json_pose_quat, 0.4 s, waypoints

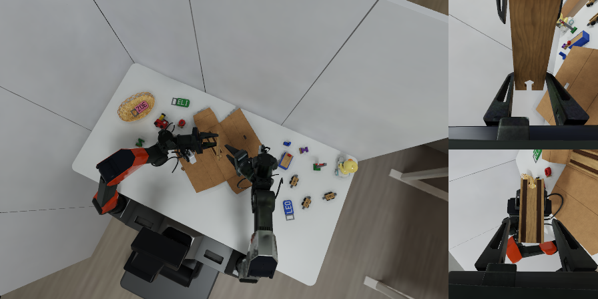R 387 -73 229, 33 84 -43, -36 -30 -88, 57. L 420 -8 190, 45 -89 11, -38 -30 -88, 41. Camera 224 -130 1103, 19 8 -98, 41 -91 0
{"right": {"position": [0.387, -0.073, 0.229], "rotation": [0.534, -0.807, 0.250, -0.039], "gripper": 0.057}, "left": {"position": [0.420, -0.008, 0.190], "rotation": [0.009, 0.309, -0.592, 0.745], "gripper": 0.041}}

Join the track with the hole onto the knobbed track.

{"right": {"position": [0.397, -0.035, 0.208], "rotation": [0.526, -0.812, 0.250, -0.033], "gripper": 0.058}, "left": {"position": [0.421, -0.008, 0.190], "rotation": [0.008, 0.311, -0.591, 0.744], "gripper": 0.030}}
